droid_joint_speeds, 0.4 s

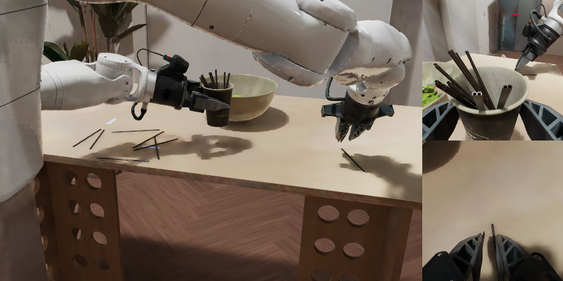R joints -49 -34 48 -47 35 30 40, 545 -486 36, 54 18 -82, 32 -95 1, 15. L joints 67 -96 -61 -64 3 9 -35, 512 -198 104, 44 -86 -25, -89 -46 0, 63. Camera -513 -510 450, 88 29 -38, 31 -95 0

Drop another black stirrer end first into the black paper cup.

[0.06, -0.08, -0.04, 0.16, -0.05, -0.04, 0.03, 0.81, 0.00, 0.00, 0.00, 0.00, 0.00, 0.00, 0.00, 0.35]
